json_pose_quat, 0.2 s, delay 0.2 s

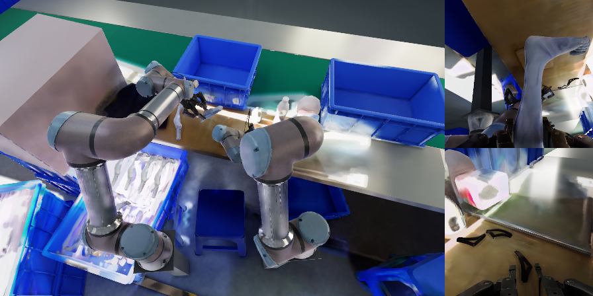R 464 -234 35, 11 -77 -63, -99 -14 0, 24. L 548 59 220, -43 -71 -56, 80 -58 13, 36. Camera -180 22 1066, 53 -3 -85, -7 -100 -1
{"right": {"position": [0.464, -0.234, 0.035], "rotation": [0.282, 0.681, -0.592, 0.326], "gripper": 0.024}, "left": {"position": [0.548, 0.059, 0.220], "rotation": [0.260, 0.800, 0.374, -0.390], "gripper": 0.036}}

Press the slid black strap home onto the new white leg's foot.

{"right": {"position": [0.464, -0.240, 0.031], "rotation": [0.284, 0.681, -0.591, 0.326]}, "left": {"position": [0.548, 0.059, 0.219], "gripper": 0.020}}
